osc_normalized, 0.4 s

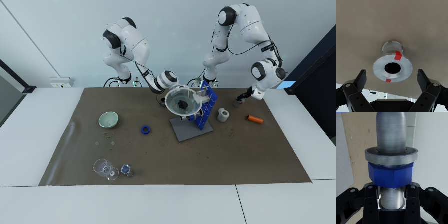R 562 113 155, 91 32 -26, 25 8 97, 37. L 341 581 84, -29 -10 -95, 35 -94 -1, 88. Camera 1044 -33 878, -59 3 -81, 2 100 2

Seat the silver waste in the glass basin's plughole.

[0.000, 0.000, 0.000, 0.000, 0.000, 0.000, 1.00, -0.003, -0.005, -0.026, 0.000, 0.000, 0.000, -1.00]
